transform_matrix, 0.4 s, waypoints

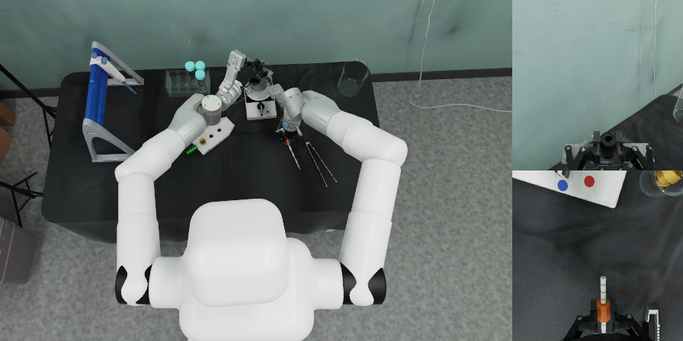R 505 -125 43, 4 2 -100, 40 -92 0, 14. L 721 -24 180, 80 -56 -19, -57 -82 0, 18. Camera -42 -16 1229, 34 0 -94, 0 -100 0
right matrix: 0.917 0.398 0.040 0.505 0.397 -0.918 0.020 -0.125 0.045 -0.003 -0.999 0.043; gripper: 0.014
left matrix: 0.153 -0.574 0.804 0.721 -0.110 -0.819 -0.564 -0.024 0.982 -0.002 -0.189 0.180; gripper: 0.018

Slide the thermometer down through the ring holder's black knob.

right matrix: 0.798 0.424 0.429 0.563 0.364 -0.906 0.217 -0.100 0.480 -0.017 -0.877 0.130; gripper: 0.000
left matrix: 0.156 -0.574 0.804 0.720 -0.111 -0.819 -0.563 -0.026 0.982 -0.002 -0.191 0.167; gripper: 0.042
